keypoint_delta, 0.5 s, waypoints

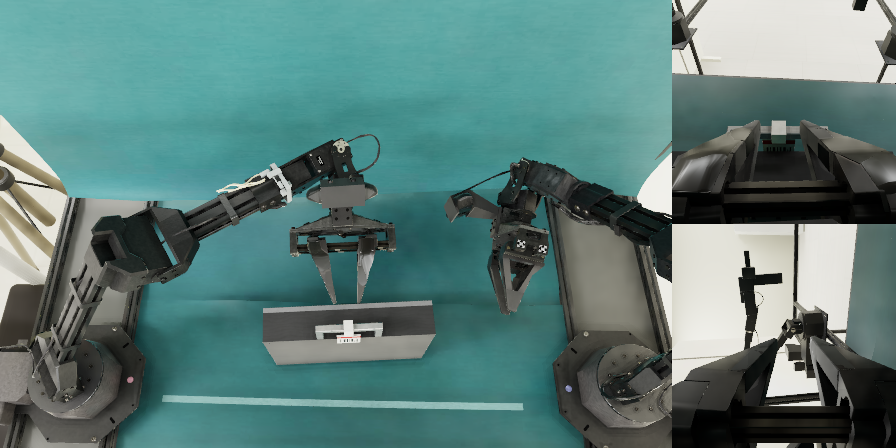R 241 791 238, -24 16 -96, -1 99 17, 24. L -1 751 238, 4 28 -96, -100 -2 -5, 29. Camera 1031, -2 91 42, 100 2 0

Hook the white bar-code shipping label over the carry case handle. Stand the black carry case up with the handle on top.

R500500500500496499500504501 L501495500496499499505498499
